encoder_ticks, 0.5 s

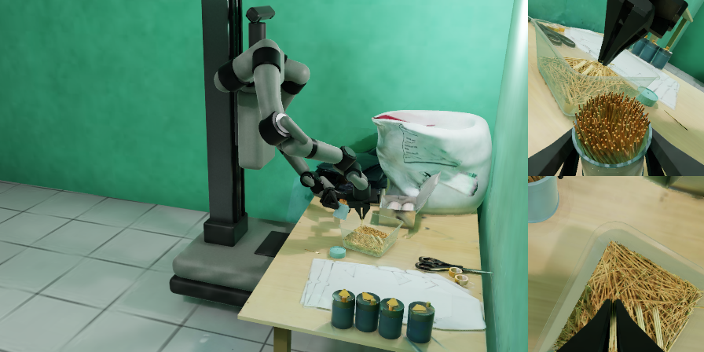R joints -30 37 -65 -97 -21 28 -50, 435 -53 87, 3 27 -96, 97 24 9, 5. L joints 30 34 -20 -93 28 -24 -44, 350 34 68, 56 -83 -5, -75 -53 40, 48. Torso joints 307. Base. Camera 688 -1746 848, -32 88 -34, 94 34 0
1706,2465,1312,950,1808,2361,1483,5,2388,2431,1824,993,2362,1774,1545,48,307,0,0,2048

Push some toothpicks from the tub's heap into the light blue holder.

1807,2559,1386,788,1967,2381,1643,0,2388,2431,1824,993,2362,1774,1545,41,307,0,0,2048
